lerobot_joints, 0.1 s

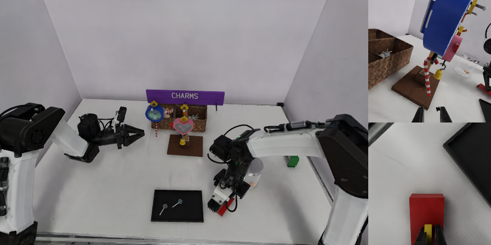R joints 44 106 64 -50 -15 -96, 188 -155 31, -21 16 -96, 64 77 -1, 7. L joints -13 126 52 69 61 -16, 411 154 117, 27 -96 -4, -90 -27 34, 16. Camera -163 -11 691, 75 0 -67, 2 -100 2
{"right_j1.pos": 44.3, "right_j2.pos": 106.0, "right_j3.pos": 63.8, "right_j4.pos": -50.3, "right_j5.pos": -15.1, "right_j6.pos": -96.2, "right_grip.pos": 8, "left_j1.pos": -12.8, "left_j2.pos": 125.6, "left_j3.pos": 52.3, "left_j4.pos": 69.1, "left_j5.pos": 61.3, "left_j6.pos": -16.3, "left_grip.pos": 17}

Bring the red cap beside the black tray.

{"right_j1.pos": 44.3, "right_j2.pos": 106.0, "right_j3.pos": 63.8, "right_j4.pos": -50.3, "right_j5.pos": -15.1, "right_j6.pos": -96.2, "right_grip.pos": 5, "left_j1.pos": -12.8, "left_j2.pos": 125.6, "left_j3.pos": 52.3, "left_j4.pos": 69.1, "left_j5.pos": 61.3, "left_j6.pos": -16.3, "left_grip.pos": 17}
